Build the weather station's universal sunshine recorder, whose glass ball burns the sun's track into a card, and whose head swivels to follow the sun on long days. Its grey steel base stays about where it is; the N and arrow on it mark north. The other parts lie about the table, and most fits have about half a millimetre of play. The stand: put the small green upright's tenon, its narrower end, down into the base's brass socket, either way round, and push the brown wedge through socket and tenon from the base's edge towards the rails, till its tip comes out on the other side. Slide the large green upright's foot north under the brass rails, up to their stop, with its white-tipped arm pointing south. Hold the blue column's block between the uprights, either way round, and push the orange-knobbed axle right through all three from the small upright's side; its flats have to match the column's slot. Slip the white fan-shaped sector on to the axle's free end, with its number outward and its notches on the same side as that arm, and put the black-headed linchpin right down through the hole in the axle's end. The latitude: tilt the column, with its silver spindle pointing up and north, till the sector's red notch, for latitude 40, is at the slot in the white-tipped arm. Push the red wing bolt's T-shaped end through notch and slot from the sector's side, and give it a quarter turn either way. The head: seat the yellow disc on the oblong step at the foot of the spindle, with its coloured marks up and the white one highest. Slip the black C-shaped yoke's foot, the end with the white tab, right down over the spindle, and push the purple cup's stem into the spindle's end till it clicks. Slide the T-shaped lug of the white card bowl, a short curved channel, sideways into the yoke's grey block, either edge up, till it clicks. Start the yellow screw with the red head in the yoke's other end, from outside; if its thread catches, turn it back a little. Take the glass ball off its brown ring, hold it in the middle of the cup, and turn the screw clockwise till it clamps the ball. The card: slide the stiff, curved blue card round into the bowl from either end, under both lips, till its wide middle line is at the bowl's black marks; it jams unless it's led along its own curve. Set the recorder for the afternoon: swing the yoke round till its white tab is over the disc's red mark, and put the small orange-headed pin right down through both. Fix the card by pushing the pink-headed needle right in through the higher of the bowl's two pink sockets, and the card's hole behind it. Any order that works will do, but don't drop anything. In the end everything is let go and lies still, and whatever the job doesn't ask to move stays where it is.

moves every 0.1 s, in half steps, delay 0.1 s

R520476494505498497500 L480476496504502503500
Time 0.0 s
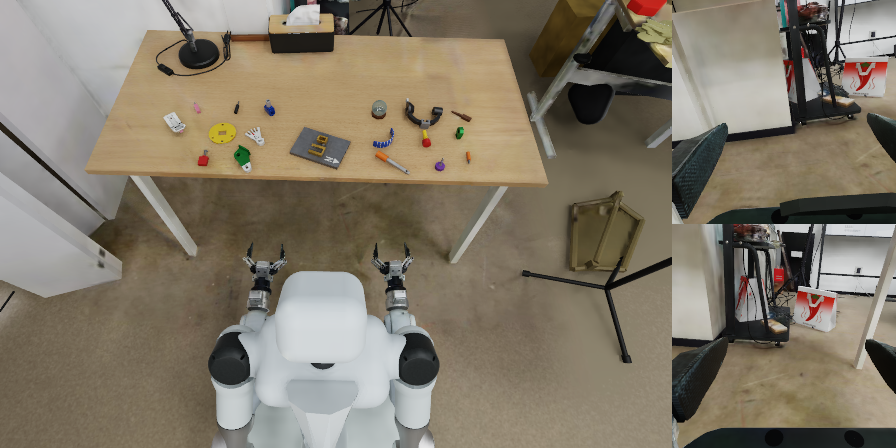C561 R553791389499502600600493501100e555789222 L442789388503501600600507497099e434788222

R542450486507498493500 L460452494509504506500
R564426478513498488500e594464480 L439424490512506511500e399470494
R570412476515496489500e613450478 L431414488514506513500e383458493
R570412476513496486500 L431406488515506515500
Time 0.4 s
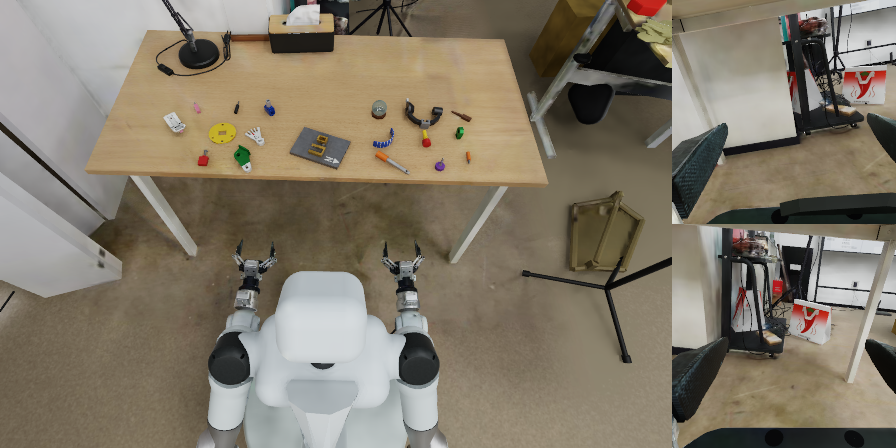C561 R562780386497496600599489502100e564785220 L433779387506495600599511494099e424784221

R572410476513496484500 L431410488514506513500
R570406477513496486500e558452483 L435406491514508513500
R569404481513496486500e555456489 L440402494514508513500
R555398489513494484500 L447398499514506513500
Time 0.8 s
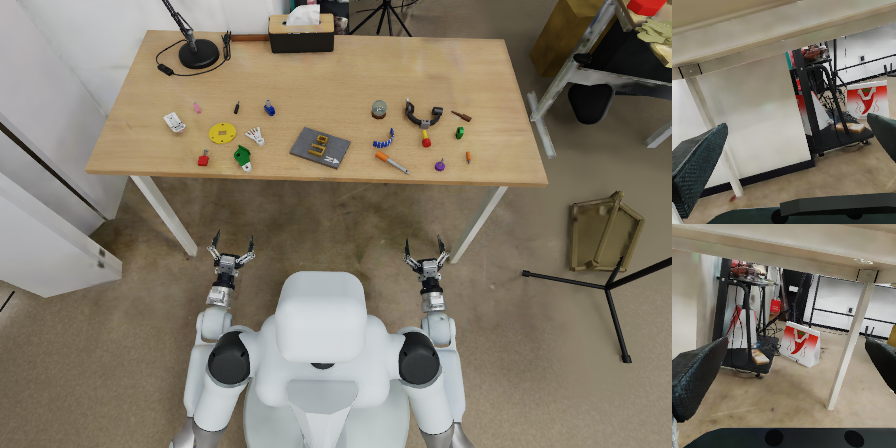C561 R576762381493487599598481504100e578776216 L420760385513486598597520490099e410778221

R554394495513496486500 L452394505512506513500
R545388501513494486500 L463390511510508512500
R537386508511492486500 L471386514512508513500
R527384516509492487500 L478388520510508512500
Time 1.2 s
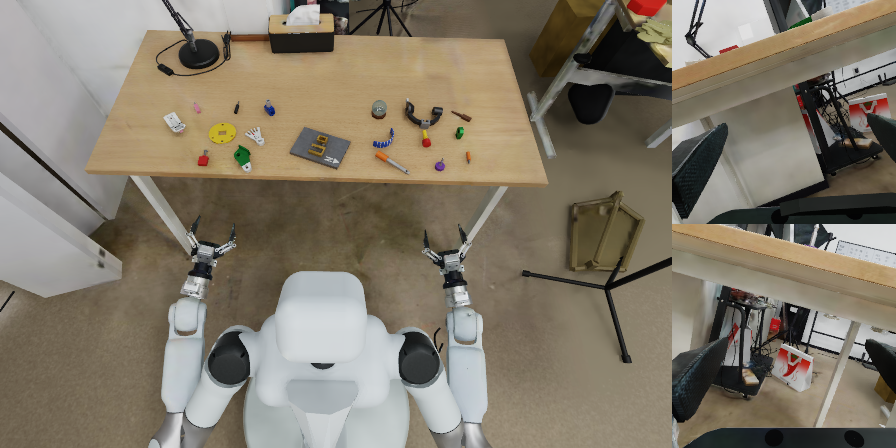C561 R585744380488480597596473506100e586772218 L412741386519480596595527487099e401776224

R522382521509492487500 L481390525508508510500
R515382526507492487500 L486386528506508511500
R514384529505494487500 L489388533505508513500
R507384536503494484500 L492388537503506515500
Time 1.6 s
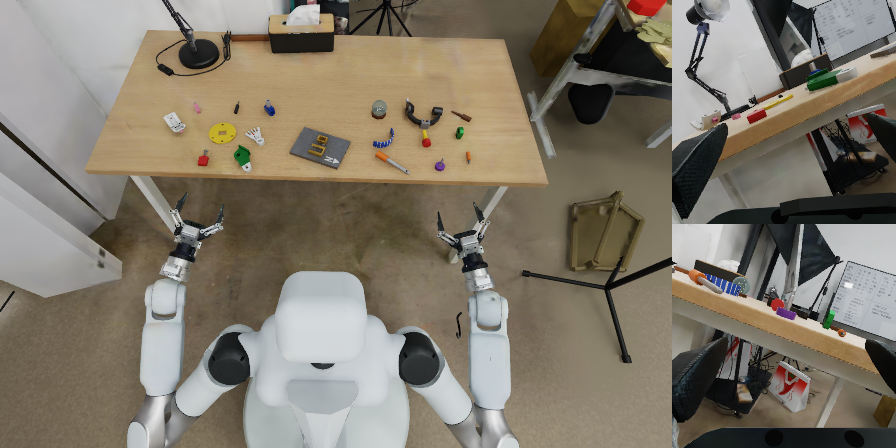C561 R589718385480477595593465512100e603770230 L409716391528477593591536482099e384773240

R506386540501494484500 L491394543499504514500
R505388546499494484500 L497394546499504516500
R504390550497496483500 L497396553497502516500
R499392555493498482500 L501398557492502517500
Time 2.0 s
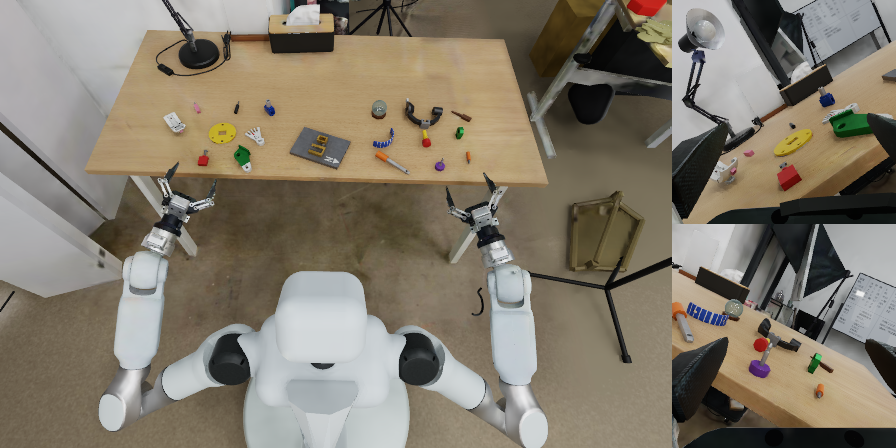C561 R590697394473481594588455516100e621760248 L410695400534482592586546477099e367760258

R496396558491498482500 L500400559492500519500
R491398564486500481500 L506402562488498518500
R491400565481502482500 L511406566482498519500
R480410559475502483500 L519420557474498517500
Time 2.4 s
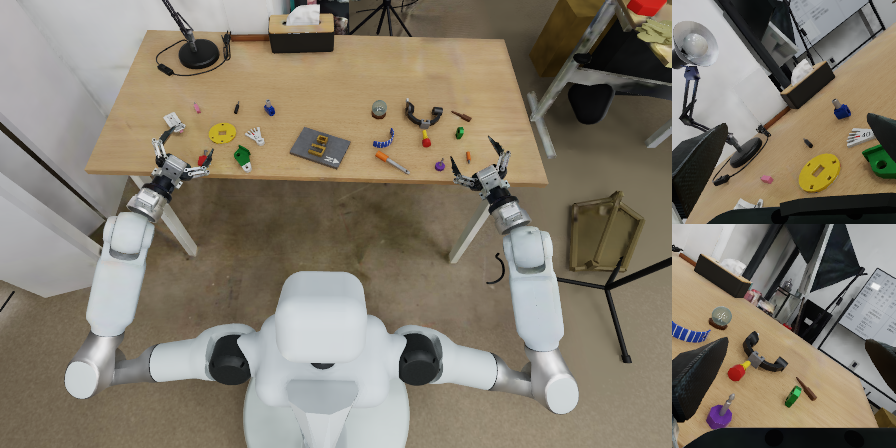C561 R588678407470495595581446522100e633739268 L413677413537495593579555472099e357735275

R476426556470504486500 L518432553469494514500
R469448541467504491500 L525456540467492510500
R476474528466508495500 L523472525470492506500
R498494518470512496500e455318442 L501488515478490506500e539368467
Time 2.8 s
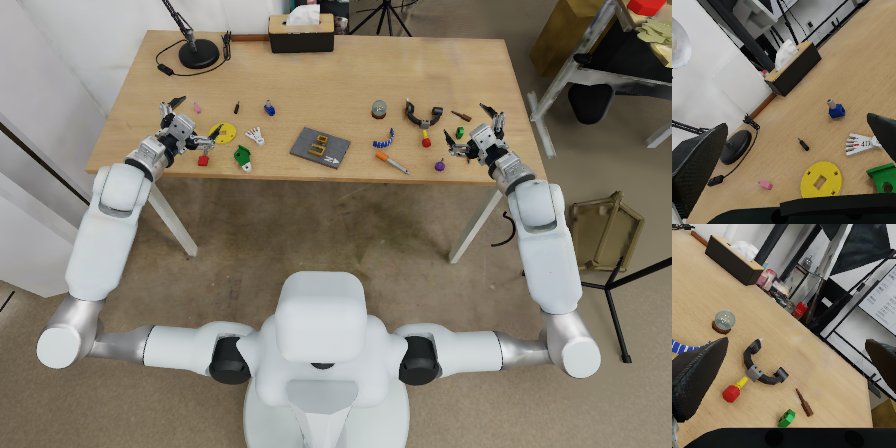C561 R579666417469515594576444534100e635711282 L421667422535520592574554460099e358703286

R514492511470518496500e443324439 L496488509483490505500
R523496509472518496500e438354453 L506502509480494500500
R508500510478512498500 L511500506481494502500
R496508509484506499500 L505498507485494501500e550422484
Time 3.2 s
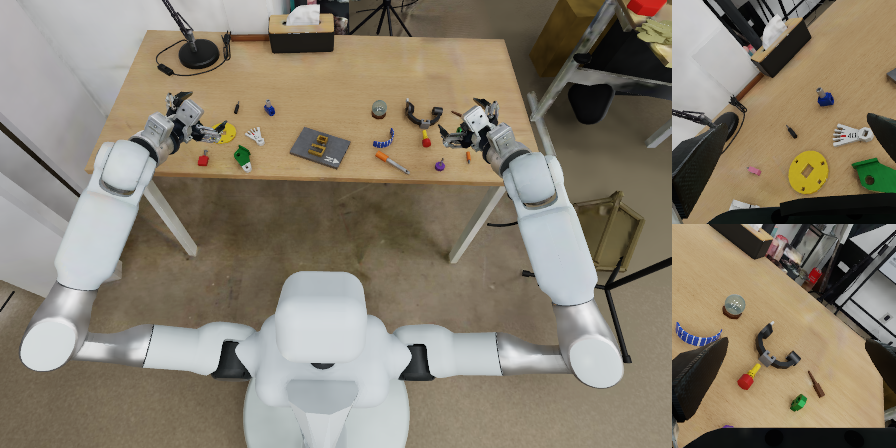C561 R577665419476533591577450539100e625683275 L423666424530534589575549456099e367680282

R497504505492502498500 L499498504493496503500
R495504503492502500500e462448486 L499498504493496503500
R493506505487504502500e450434486 L507502504490496500500
R493500505486506497500 L513502505487498502500e555438493
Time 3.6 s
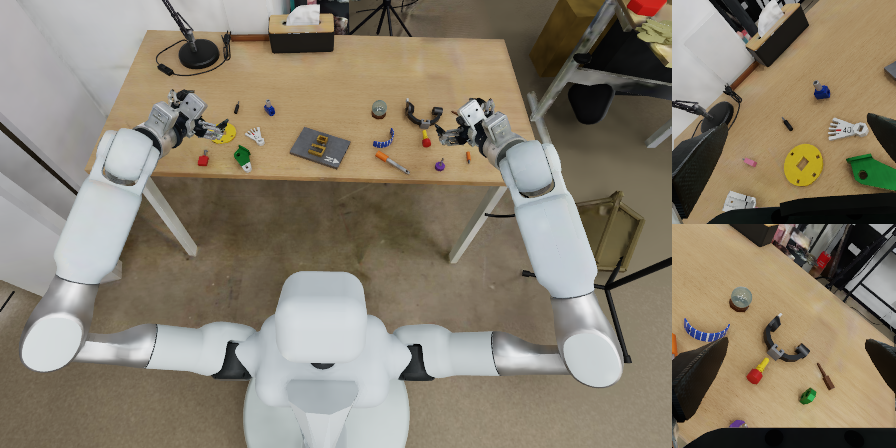C561 R575667420477540589578453541100e619672274 L425667425527541587575547454099e374669280

R494500507488504498500 L507502506487496502500e557438493
R497502505492502498500 L495496505494496501500
Re481480494 L493496503
Re486486491 L494500501
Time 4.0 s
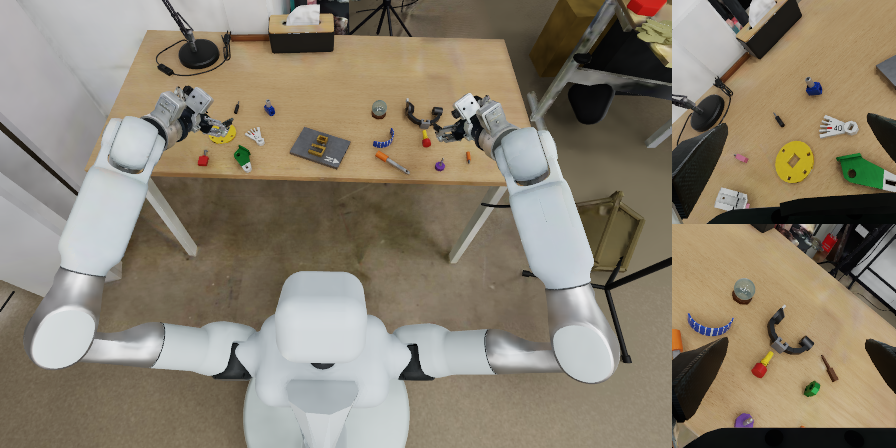C561 R574667421480547586578455543100e612664274 L426667425526547584576544452099e382661279

hold
hold
hold
hold
R516520511498508508460 L502522502490498498460
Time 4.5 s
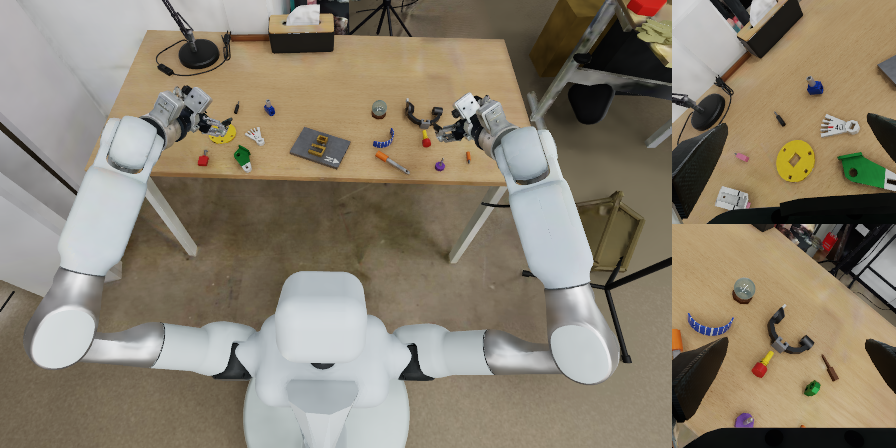C561 R574667421480547586578455543100e611663274 L426667425526547585576544452099e382661279

R530542522499516516460 L504546503481498494460
R540564526494520519460e500500500 L505560505475498493468
R540568526494518517460e488486498 L503560507475496493488e550458514
R540554524495518513472 L500552508477496493500e548462516
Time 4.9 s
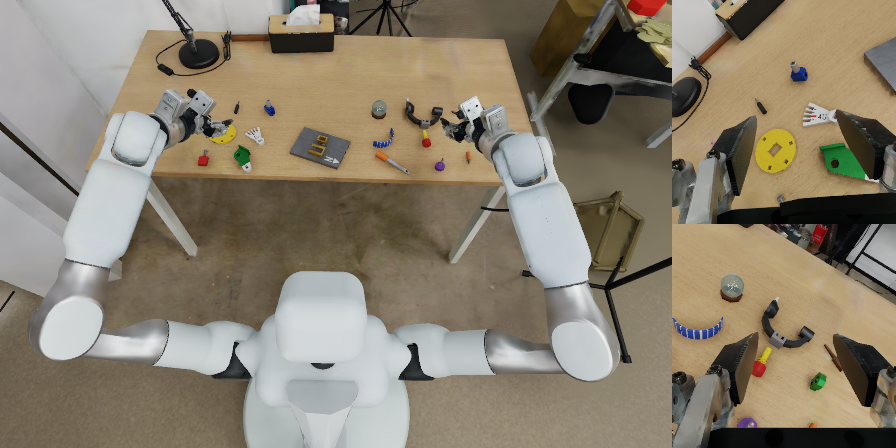C561 R580674425484546587587465534053e612664274 L428676425528557578578534447060e386657282

R540558524495518515484 L498554508477498493500
R539560528494520517500 L498556508477496493500
R538560526494518517500e478478510 L501554506477496493500e549470528
R536558526496518518500e469468510 L503554505477498493500
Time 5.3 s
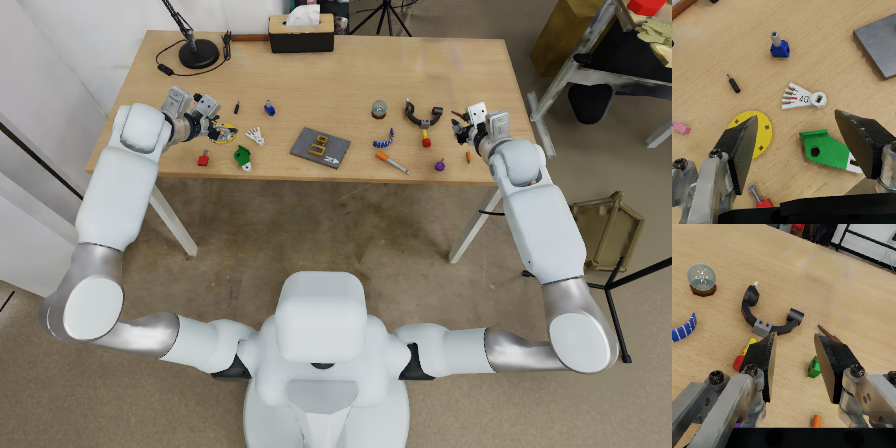C561 R588684431490546588595477523031e612664276 L429688426530568567580520444059e395651287

R544560525495520515500 L498558508477496493500
R542564525493518515500 L500556508477496493500e551478541
R538560526495518515500 L501550506480498496500e547482538
R538554524497518516500e491492525 L497542505486498497500
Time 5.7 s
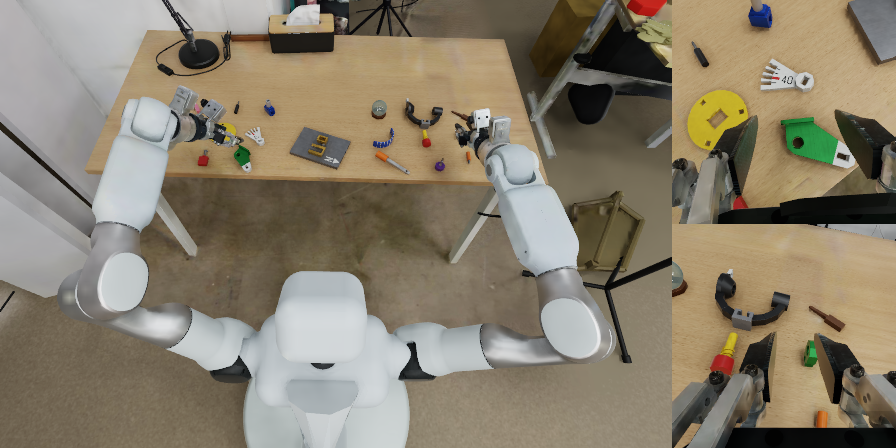C561 R595695436496548588599489511031e609661279 L430699427533576556582507443059e404646294

R531550520497514514500e487488522 L499538504489498496500
R527538516496512507500 L504530503491498496500e536490524
R519534508497508504500 L502524502e546484515
R509530504 L496520501
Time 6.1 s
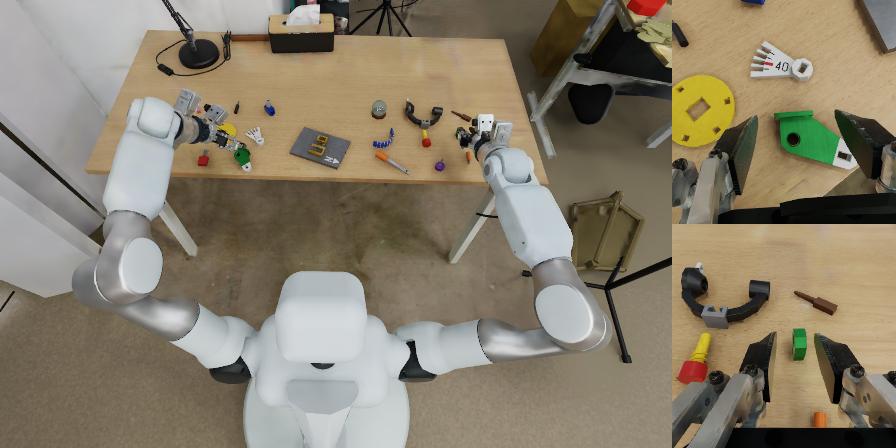C561 R600703440500549587600498502031e608660284 L430706428535579551582500443059e409645299

R504530501500502502500 L498520500
R506528501 L502518500e535490509
R504522501 L502516500e545486511
R504520501498502502500e495496505 L496518497
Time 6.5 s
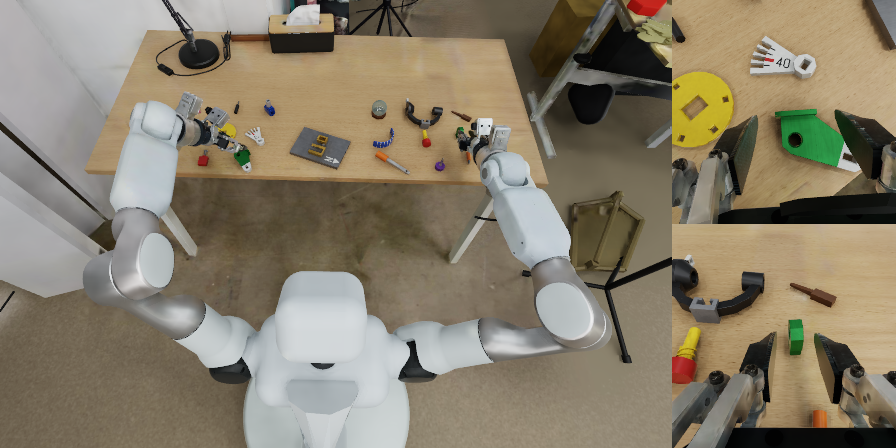C561 R601707441500549587600499501031e609661285 L430708428535579551582500443059e414643300

R504520501e495494505 L498516500
R504520501 L502514500e521496508
R502516500 L500510500e527494509
R500510500 L500506498
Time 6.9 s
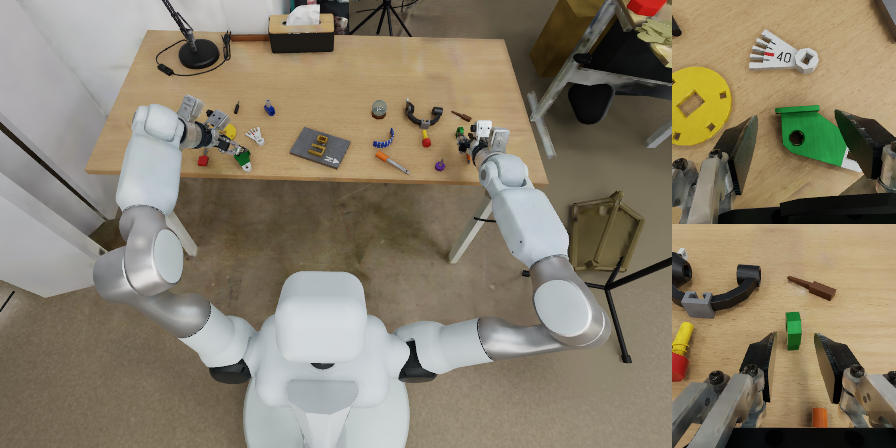C561 R602710441501549587600499500031e609660285 L430711428534579551583500444059e418642301

R500506498
R500506498
R502506500
R502502500
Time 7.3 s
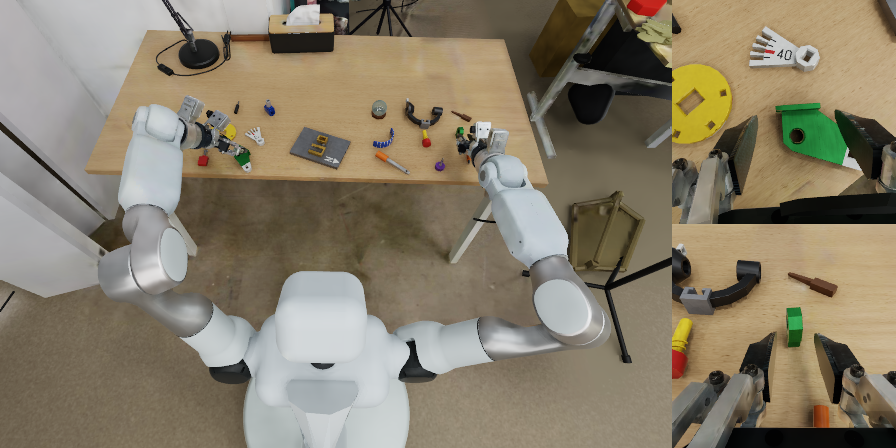C561 R602711441501550587600499500031e609661285 L429711428534579551583501444059e420642301

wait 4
R501506506500496500500 L505514507
R500510512500492500500 L510524512498500500500
R501512515500492502500 L512528511
R500504510 L507514507
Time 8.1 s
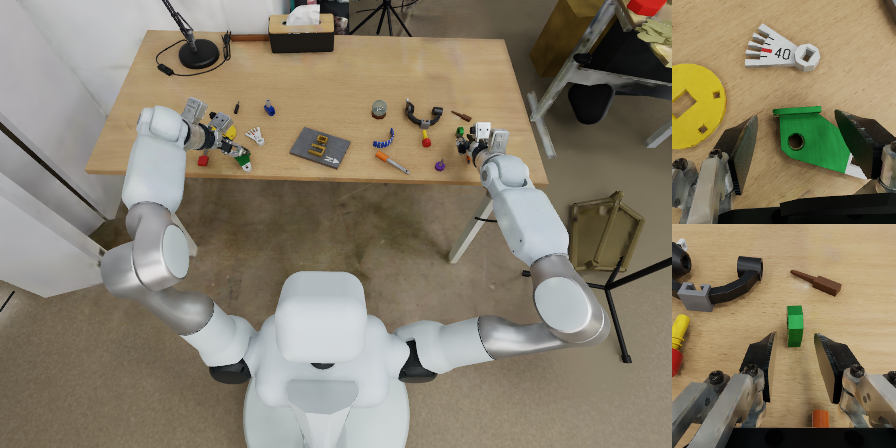C561 R602713442498550587600499503031e609661287 L431714429534580550583500444059e420642303

R498504510 L505508507
R496504511500496500500 L504510509
R497508514 L506512509
R500504512500496500500 L505508505
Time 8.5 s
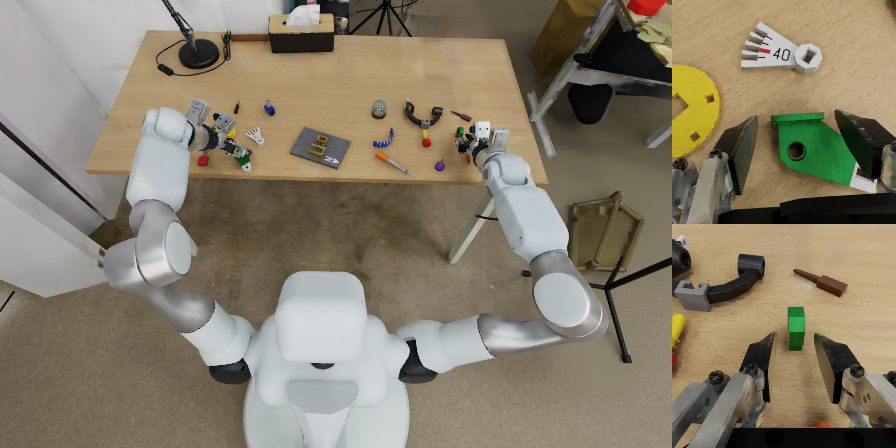C561 R602714444495550586600500506031e610662289 L432717430534580550583499444059e421642305

R496504511 L502504502500502500469
R498504512 L500500502500500500469e511498504
R496504511 L500498502500500500478e511498504
R497502505500500500470 L498500502500500502489
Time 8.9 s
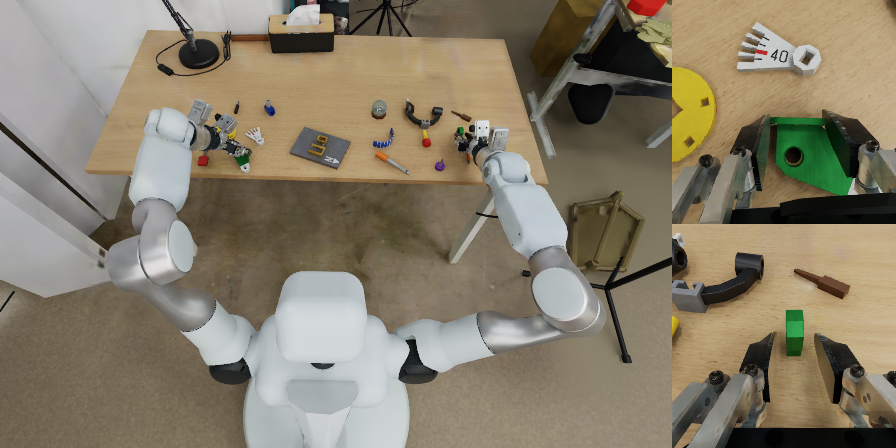C561 R602716446494550586600500507031e610663291 L433718431535580549582499443040e421642306

R497498504500500500470 L496500501500500502489
R496496501502500500481 L498500502500500500489
R498496502502500500489
R496498499500498500489
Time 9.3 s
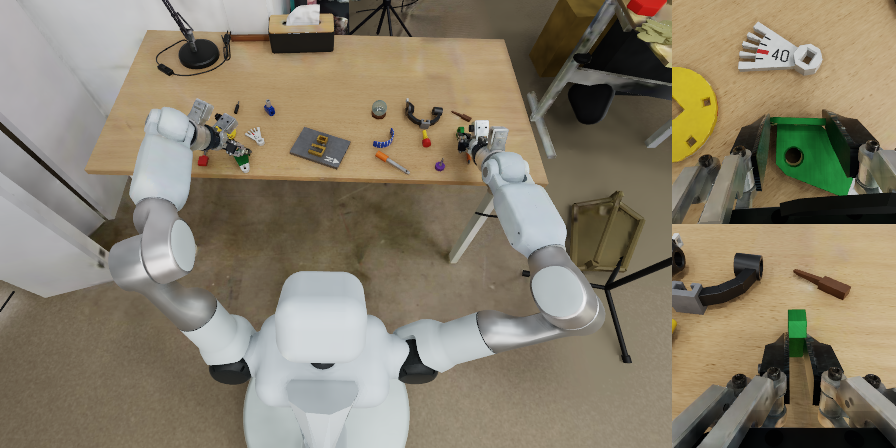C561 R602716447494550587600500507012e610663292 L433718431534580549582499443040e422642306

R498498500500500500489
hold
hold
R498498502
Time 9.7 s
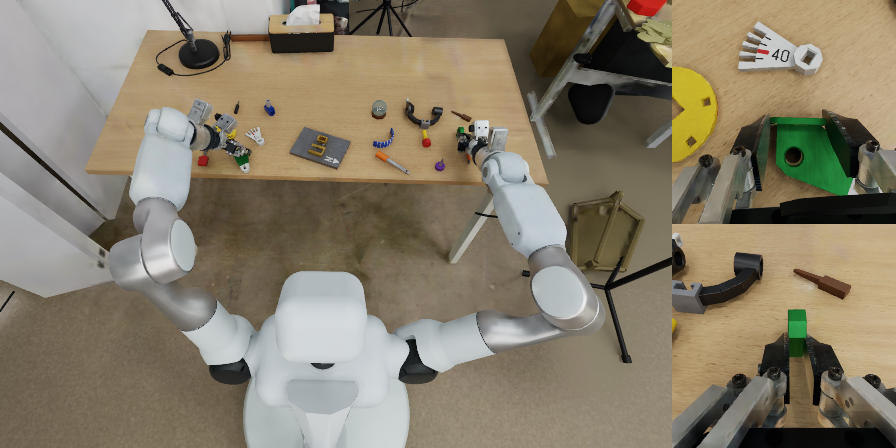C561 R602716447494550587600500507012e610663292 L432718431535580549582499443040e422642306

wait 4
R492476498500496500490 L503474496
R484454499 L506450491501500496490
R461454500502488498490 L519448477505502487490
R437474497500482498490 L530466461504504478490
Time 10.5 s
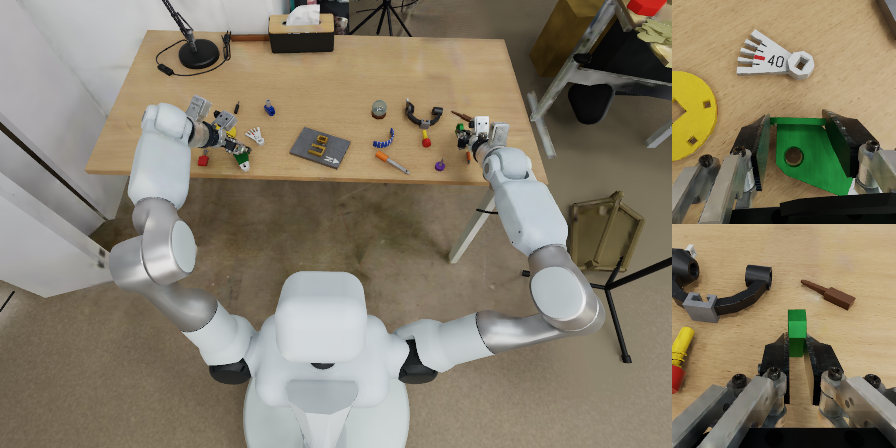C561 R600712447493550586600500509012e609662292 L433714430536580548582498443040e423642305

R438492495498482500490 L536486454501504476490
R432494494500480500490 L538488453501504476490
R430496494500480500490 L539484451503506476490
R425496495500480500490 L539484449503506474490
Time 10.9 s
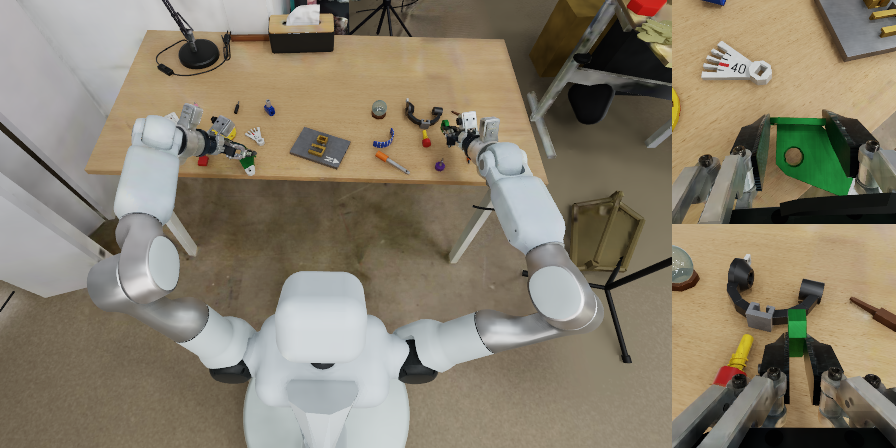C561 R585708446480549584597500524012e608661292 L440709421550571549579485441040e417641296

R456498497500488500490 L525490468501502484490
R456498497500488500490 L525492466501502484490e499498473
R440498496498482500490 L533486458502504478490e495498466
R425494495500478500490 L537488448503506476490
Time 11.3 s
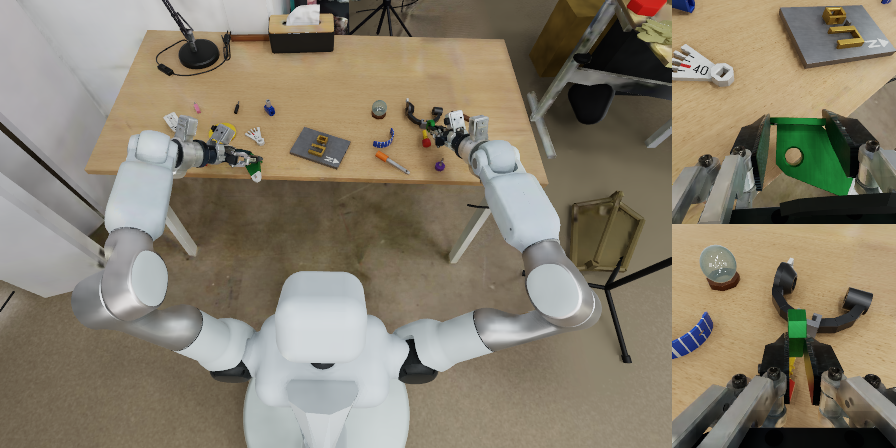C561 R574707445470549582594500535012e607660294 L446707414561563549575475439040e413642290

R460496498500488500490 L523492468501504484490
R458498498500488500490 L522492474500502488490
R442496496500482500490 L524488470501502484490e495502476
R425494497500480498490 L528488465504504482490
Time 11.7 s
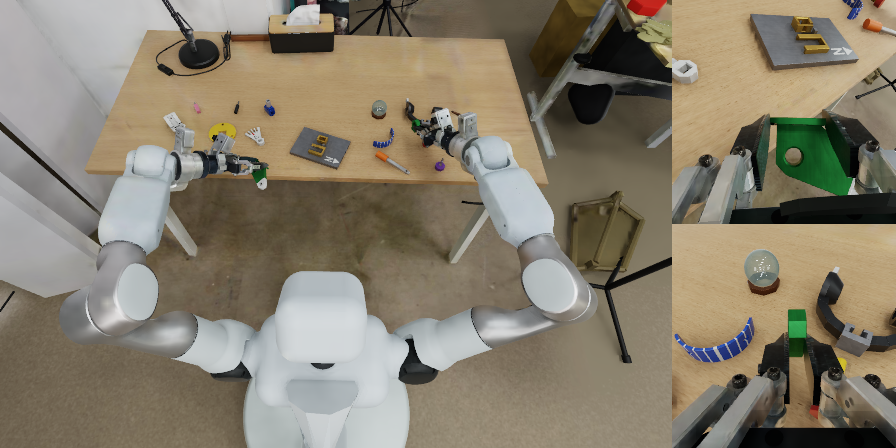C561 R564706444462549578590500544012e606660296 L450705408568556548571468437040e411642285

R459496500500488498490 L515494477502502490490
R456496497500488500490 L508496489
R443494499500484500490 L502496498
R425494495500478500490 L502496498
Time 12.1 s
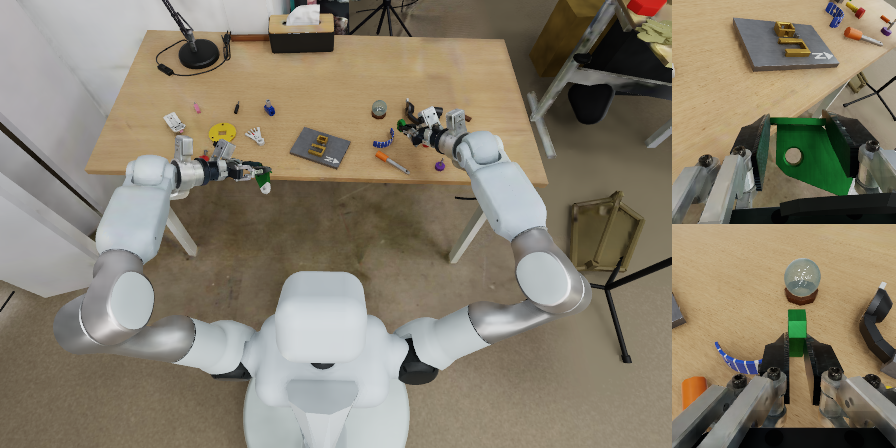C561 R553705444454550573585500553012e604659299 L454704404572550548567464436040e409643281

R457494499500488500490 L502496498
R461496500500488500490 L502496498e514494503
R442494496500484500490 Le515494505
R427494495500480500490
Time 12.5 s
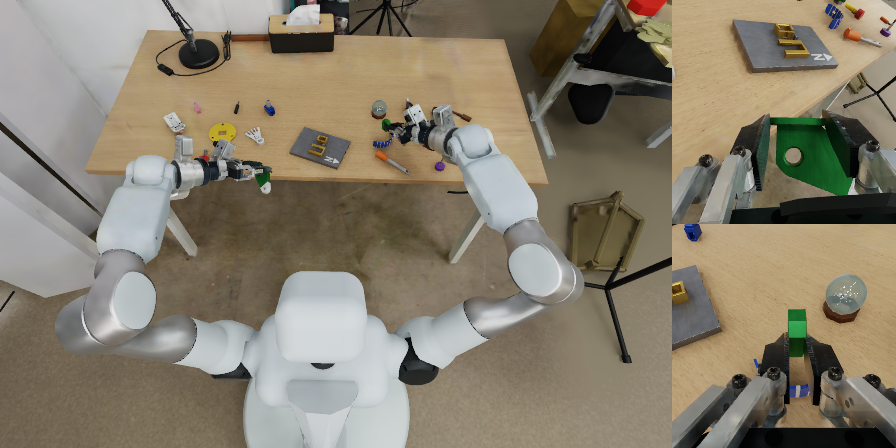C561 R539704443444550566576500565012e601658304 L454704404572550548568464436040e410642281

R455496499500488500490
R459496502500488498490
R444494497500482500490
R427492495500478500490e487506536
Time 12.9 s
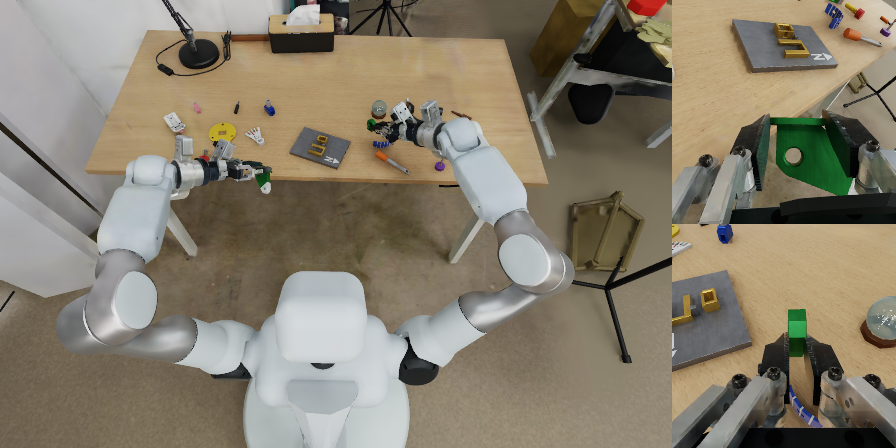C561 R527703442437550559568500573012e597657309 L454704404572550548567464436040e411642281

R459496500500488500490e497508524
R457496499500488500490
R441494498500484500490
R425494497502480500490
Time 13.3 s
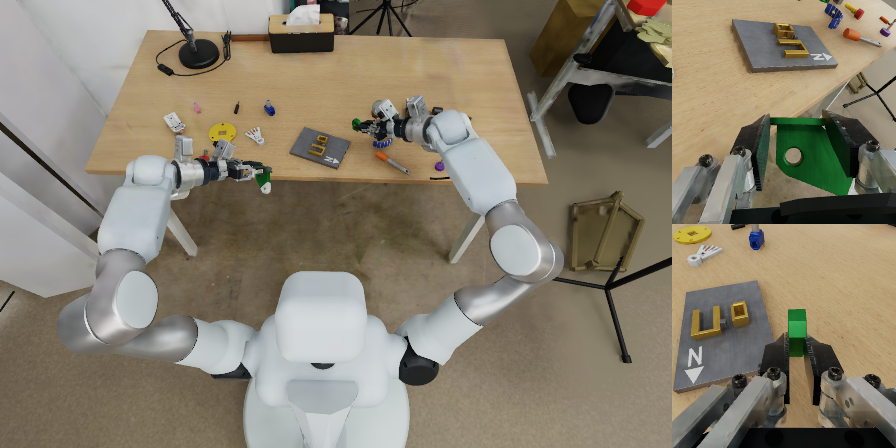C561 R516702441430550552559500580012e595658315 L454704404572550548567464436040e411642281

R457494499502488500490
R459496500500488500490
R445494499500484500490
R435496497500482498490
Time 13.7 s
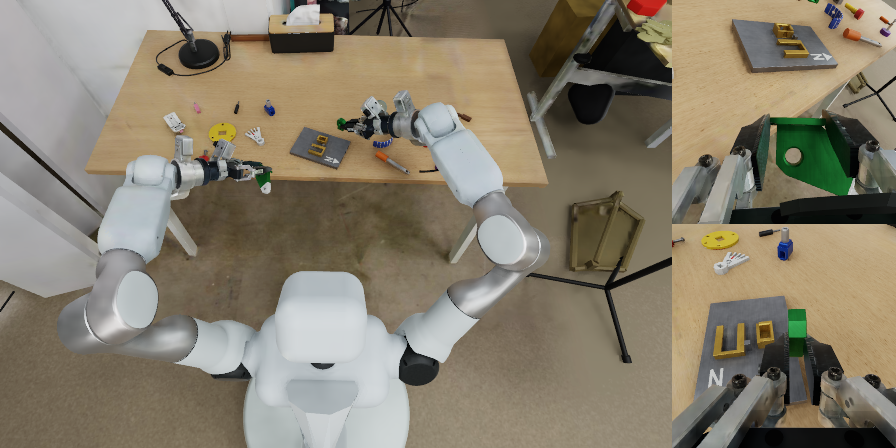C561 R505701440425549544550500587012e590658321 L454704404572550548567464436040e411642281

R459496500500488500490
R471502502500492500490e493512523
R473510501500492500490e498514522
R472512498500492500490
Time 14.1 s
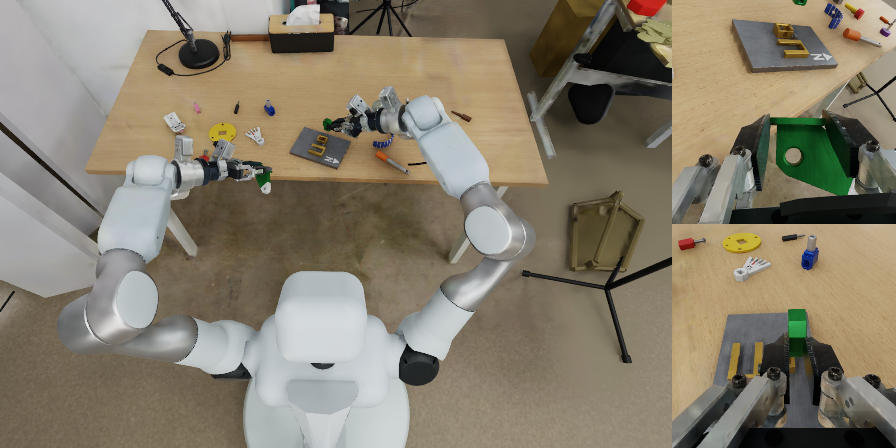C561 R495701439421550537542499591012e585659326 L454704404572550548567464436040e411642281

R478510500500494500490
R488504500
R498508502
R500512502
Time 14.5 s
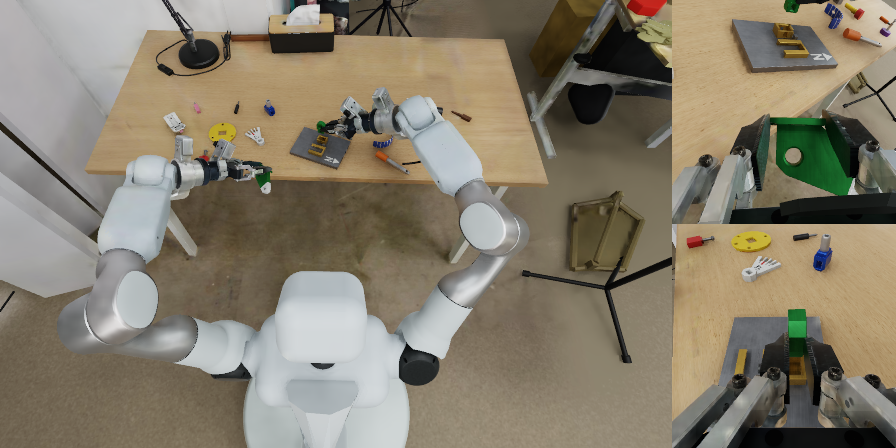C561 R492703439420550534539500592012e584661329 L454704404572550548567464436040e411642281

R500518500
R502518500
R504516501
R504514503
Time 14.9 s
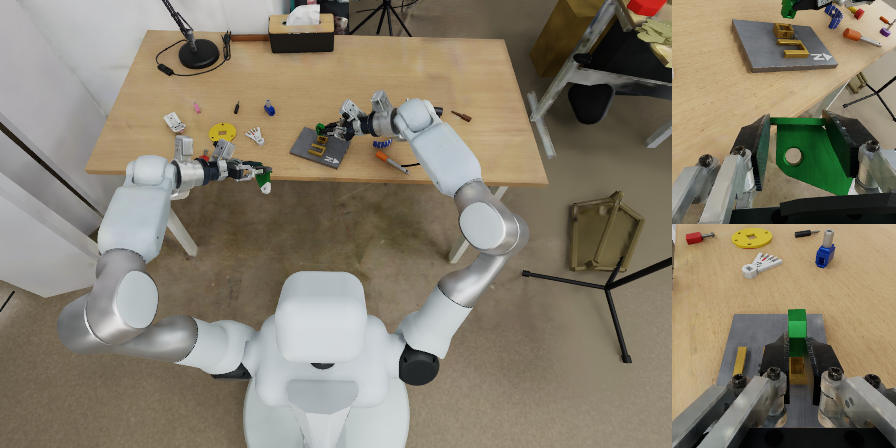C561 R491705439420550533538499592012e584661330 L454704404572550548567464436040e411642281

R504510503
R505504503
R505502503
R506502501
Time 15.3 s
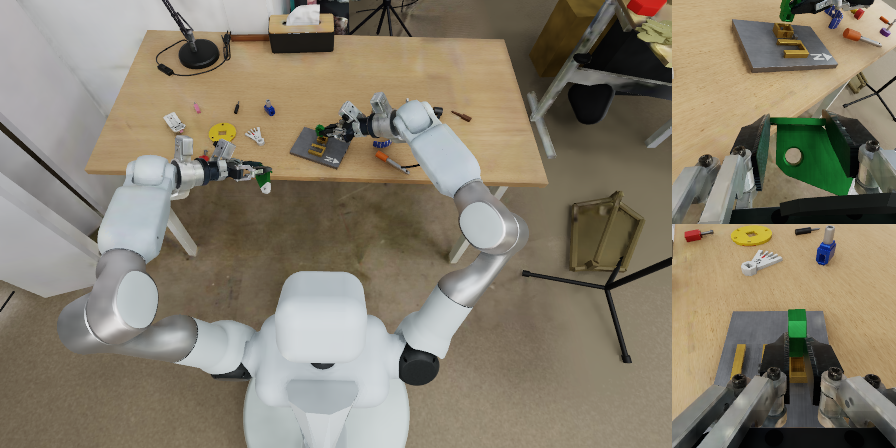C561 R491707439420550533538500592012e584661330 L454704404572550548567464436040e411642281

R504502501
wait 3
R502502500
R502502500498500498490
R502506498496500497490
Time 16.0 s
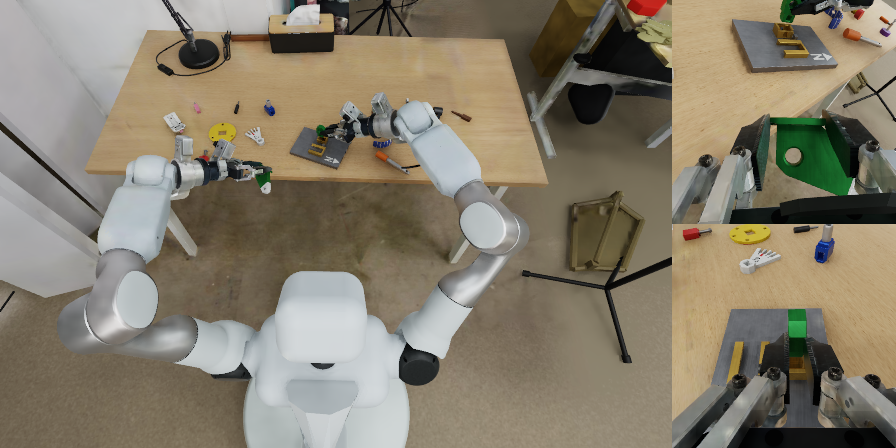C561 R491707439420550534539500592012e585661330 L454704404572550548567464436040e411642281

R500510498
R500514498
R500518500
R500516500
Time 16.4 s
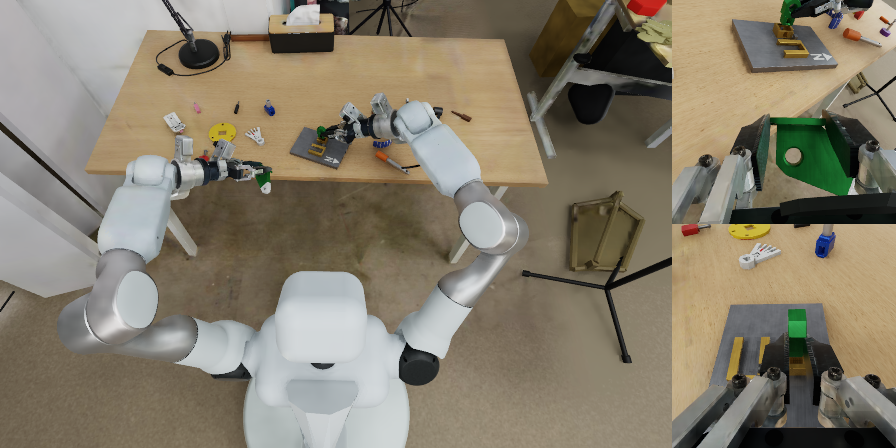C561 R492709439421551533539500592012e584661330 L454704404572550548567464436040e411642281

R500512500
R500506500
R500504500
R500504500
